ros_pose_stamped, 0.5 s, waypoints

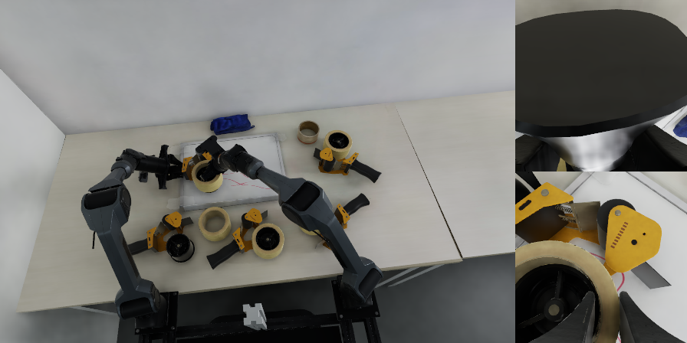R 451 100 91, 42 36 -83, 65 -76 0, 17. L 472 244 37, 18 -60 -78, 96 -6 27, 46. Camera -114 -22 1001, 50 -3 -87, -9 -100 -2
right_pose: {position: {x: 0.4508, y: 0.1004, z: 0.0905}, orientation: {x: -0.897, y: -0.333, z: -0.274, w: 0.102}}
right_gripper: {position: 0.0170}
left_pose: {position: {x: 0.4716, y: 0.2437, z: 0.0371}, orientation: {x: 0.716, y: 0.614, z: -0.134, w: 0.305}}
left_gripper: {position: 0.0457}

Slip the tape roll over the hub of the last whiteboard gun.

right_pose: {position: {x: 0.4505, y: 0.1014, z: 0.0833}, orientation: {x: -0.895, y: -0.335, z: -0.275, w: 0.102}}
right_gripper: {position: 0.0363}
left_gripper: {position: 0.0007}
